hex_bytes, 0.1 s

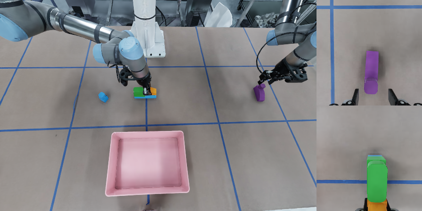R -17 650 386, 21 98 1, -4 0 100, 31. L 650 628 448, 0 100 0, -100 0 -4, 59. Camera 707, 4 91 42, 100 -5 0

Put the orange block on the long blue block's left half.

8007F8818800800800FED7FF8047FF80080080051B
